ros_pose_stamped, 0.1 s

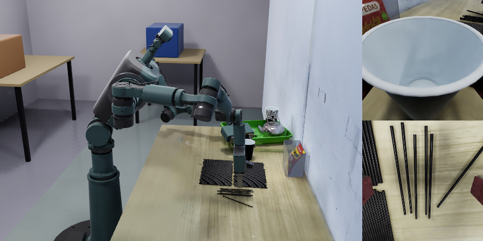R 670 -312 71, 6 -2 -100, -17 -98 1, 86. L 762 42 66, 32 -88 -34, -94 -34 -1, 67. Base. Camera 387 -1815 881, 2 94 -34, 100 -3 0
right_pose: {position: {x: 0.6704, y: -0.3123, z: 0.0713}, orientation: {x: 0.996, y: -0.086, z: 0.032, w: 0.006}}
right_gripper: {position: 0.0860}
left_pose: {position: {x: 0.7621, y: 0.0418, z: 0.0655}, orientation: {x: 0.669, y: -0.473, z: 0.470, w: 0.327}}
left_gripper: {position: 0.0674}
base: {forward: 0.0000, left: 0.0000, turn_left: 0.000}

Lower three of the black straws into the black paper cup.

right_pose: {position: {x: 0.6679, y: -0.2997, z: 0.0512}, orientation: {x: 0.996, y: -0.092, z: 0.002, w: 0.000}}
left_pose: {position: {x: 0.7619, y: 0.0416, z: 0.0655}, orientation: {x: 0.669, y: -0.473, z: 0.470, w: 0.327}}
left_gripper: {position: 0.0663}
